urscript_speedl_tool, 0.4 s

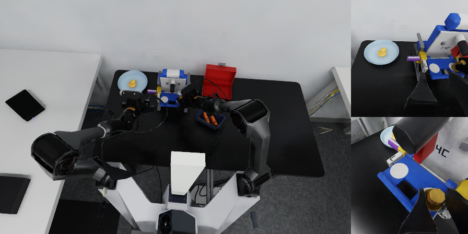R 42 845 553, -53 60 60, 75 1 66, 33. L -131 751 480, 24 53 82, 97 -12 -20, 42. Camera 988, 2 89 46, 100 -2 0

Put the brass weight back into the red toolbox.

speedl(in_tool([-0.001, -0.002, -0.051, 0.01, -0.01, 0.01]), a=5) # right
rq_move(143) # right
speedl(in_tool([0.000, 0.000, 0.000, 0.00, 0.00, 0.00]), a=5) # left
rq_move(145) # left
